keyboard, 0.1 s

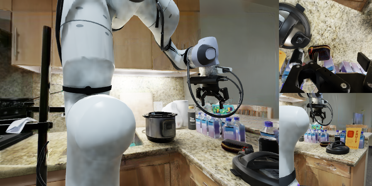R 386 62 602, 17 97 19, -52 -7 85, 86. Camera 334, 0 -3 100, 100 2 0

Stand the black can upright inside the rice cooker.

> d30 f12 s6 k1 e1
